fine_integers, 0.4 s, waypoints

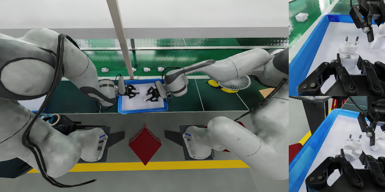R 309 -15 47, -24 82 -51, 95 32 7, 39. L 382 64 35, 20 -87 -45, -98 -21 -2, 39. Camera 70 9 723, 36 -1 -93, -2 -100 0
30891,-1545,4732,-12628,-18248,-7951,3895,38164,6398,3485,17305,-14149,10850,3907

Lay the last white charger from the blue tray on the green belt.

37156,-8378,9666,-7888,-22973,-9544,48,44376,14249,8740,19148,-17187,8658,0
